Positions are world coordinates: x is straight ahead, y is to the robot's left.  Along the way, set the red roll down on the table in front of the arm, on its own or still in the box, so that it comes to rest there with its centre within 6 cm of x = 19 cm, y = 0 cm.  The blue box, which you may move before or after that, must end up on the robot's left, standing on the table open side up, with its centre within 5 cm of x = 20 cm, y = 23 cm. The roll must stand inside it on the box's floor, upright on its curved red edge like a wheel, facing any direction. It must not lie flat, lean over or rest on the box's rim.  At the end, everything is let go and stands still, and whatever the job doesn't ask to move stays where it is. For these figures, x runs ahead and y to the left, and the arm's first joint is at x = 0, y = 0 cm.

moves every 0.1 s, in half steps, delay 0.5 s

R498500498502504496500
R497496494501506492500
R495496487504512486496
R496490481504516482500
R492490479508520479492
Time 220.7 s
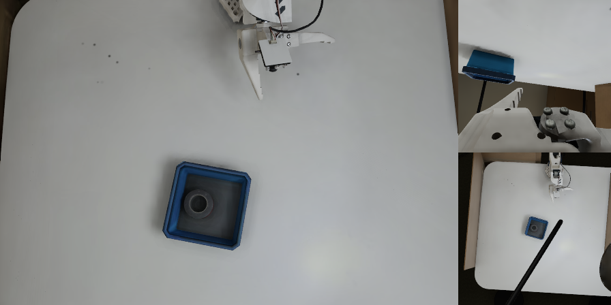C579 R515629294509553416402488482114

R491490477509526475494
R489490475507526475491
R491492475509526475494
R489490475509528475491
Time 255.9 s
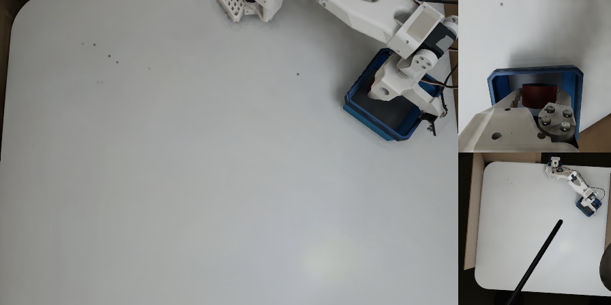C579 R556639302494600505435500424043

R498514498502500502490
R500510498
R502504496
R500504496
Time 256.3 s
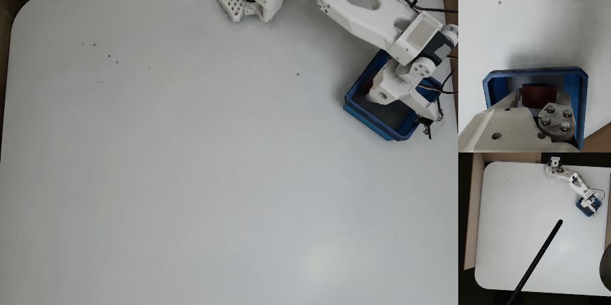C579 R556642302492599507435500424043

R498504498
R498504500
R498504500
hold
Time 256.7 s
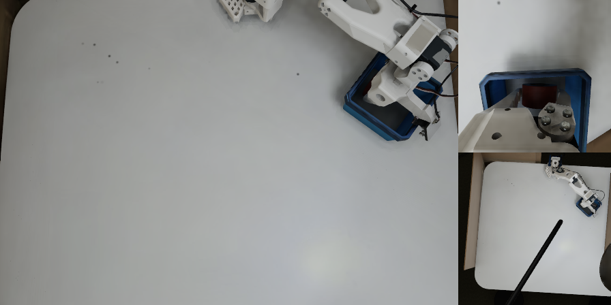C579 R556643302491599508435500424043

hold
R500502498500500500514
R500502500500500500508
R498502500502498502506
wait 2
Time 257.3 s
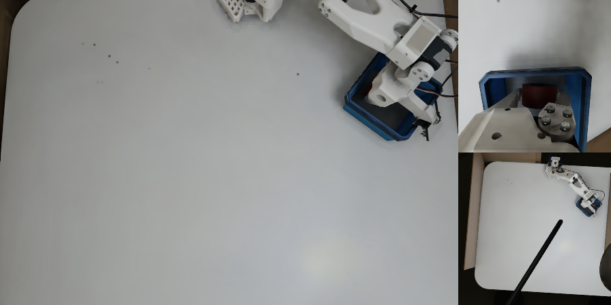C579 R557643302492599507435500424043

hold
R496498496500504500500
R491496491500506500500
R495474493494504495500
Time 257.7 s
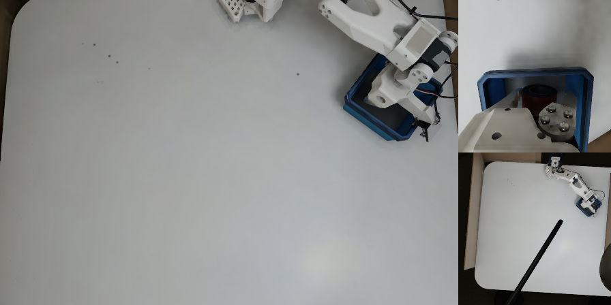C579 R557644302491599507436500424051

R496452496491504489500
R496440498482502480500
R494442499480502478500
R477452493479510475500
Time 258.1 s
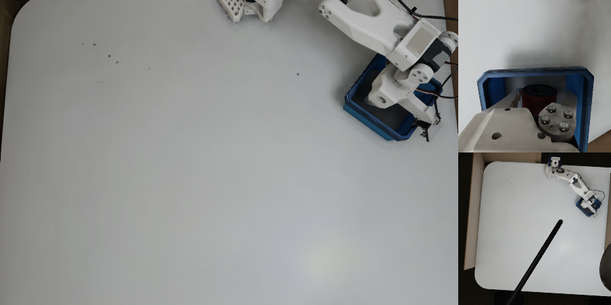C579 R557644302491599507436500424051

R461462486477518475500
R448476482482524482500
R449486484487524488500
R455494487491522493500
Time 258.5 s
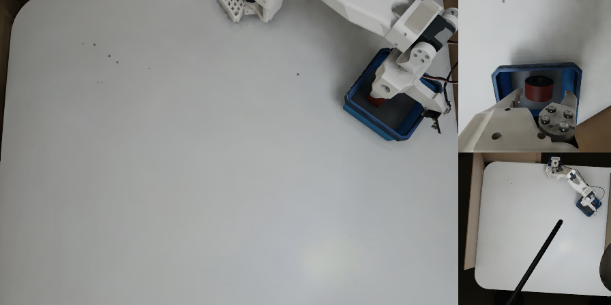C579 R556635301501600499435500424051

R473496491494514495500
R479496494494512495500
R477494493493512493500
R477496493493512495500
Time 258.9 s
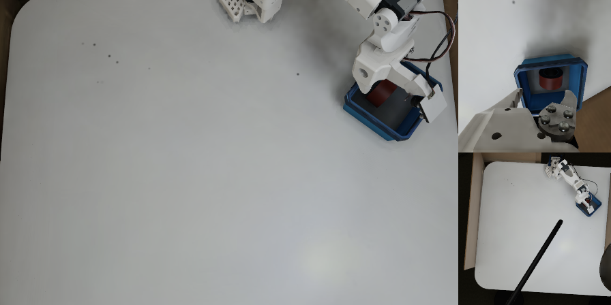C579 R549627299516597483427500432051

R480498496496510496500
R482496496496510498500
R485496494494510495500
R485496494494510495500
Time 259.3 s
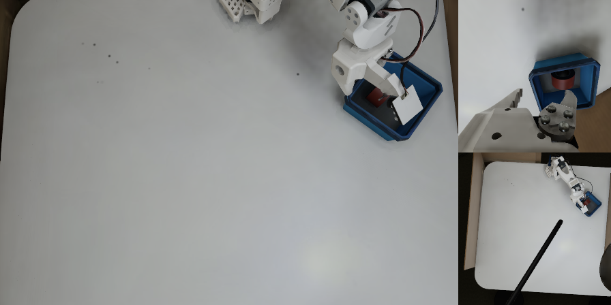C579 R544626298518596477421500438051

R482498496494508497500
R488498497496506498500
R494500497
hold
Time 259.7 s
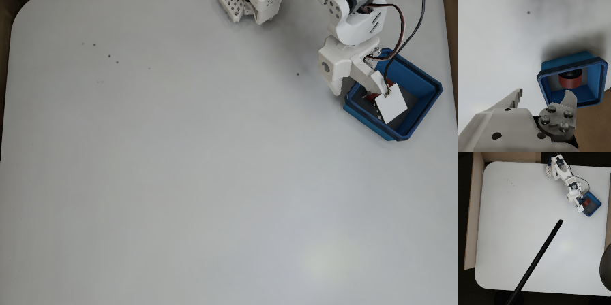C579 R540626297519594473418500443051

hold
hold
hold
hold
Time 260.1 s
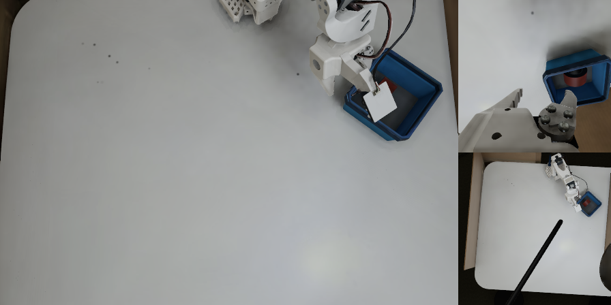C579 R538625297519593470416500446051

hold
hold
hold
hold
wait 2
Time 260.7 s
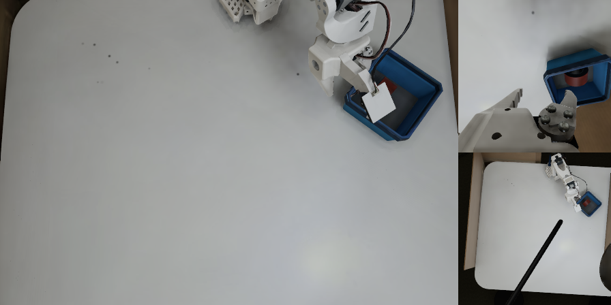C579 R538625296519593470416500446051

hold
hold
hold
hold
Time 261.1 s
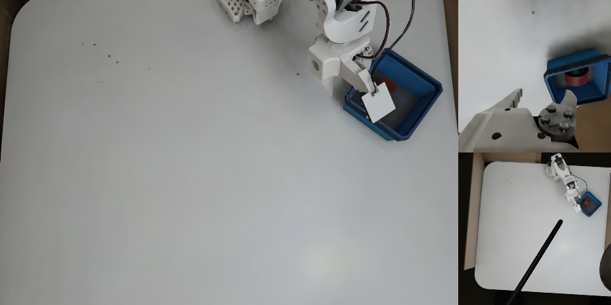C579 R538625296519593469415500447051

hold
hold
hold
hold
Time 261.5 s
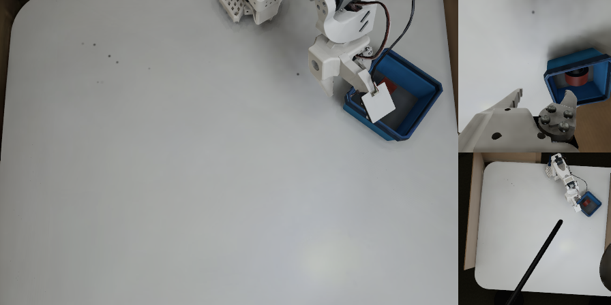C579 R538625296519593469415500447051

done
